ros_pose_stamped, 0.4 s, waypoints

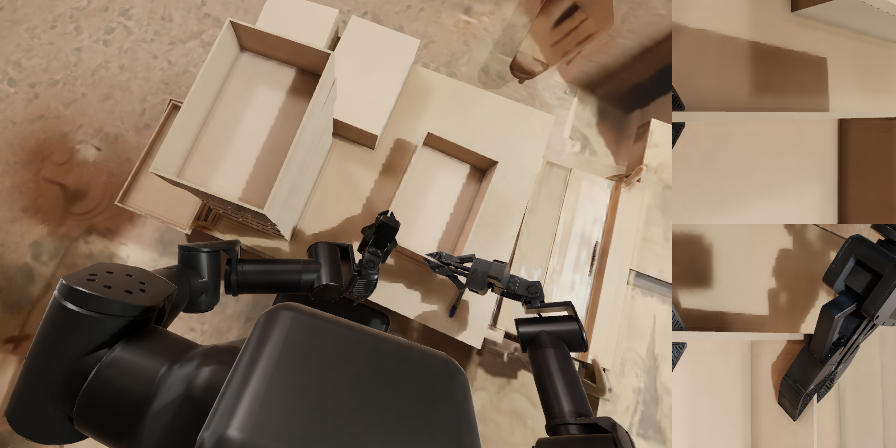R 322 -183 87, 4 85 -52, 100 -5 -1, 6. L 392 -33 80, 78 -4 -62, -5 -100 0, 6. Camera 157 29 951, 18 7 -98, 39 -92 0
right_pose: {position: {x: 0.3216, y: -0.1829, z: 0.0865}, orientation: {x: -0.632, y: -0.600, z: -0.353, w: 0.341}}
right_gripper: {position: 0.0057}
left_pose: {position: {x: 0.3923, y: -0.0327, z: 0.0801}, orientation: {x: 0.901, y: -0.023, z: 0.434, w: 0.012}}
left_gripper: {position: 0.0057}

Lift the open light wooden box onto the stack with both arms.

right_pose: {position: {x: 0.2760, y: -0.1536, z: 0.2347}, orientation: {x: -0.616, y: -0.638, z: -0.372, w: 0.272}}
right_gripper: {position: 0.0000}
left_pose: {position: {x: 0.3476, y: -0.0020, z: 0.2256}, orientation: {x: 0.867, y: -0.002, z: 0.496, w: 0.049}}
left_gripper: {position: 0.0000}
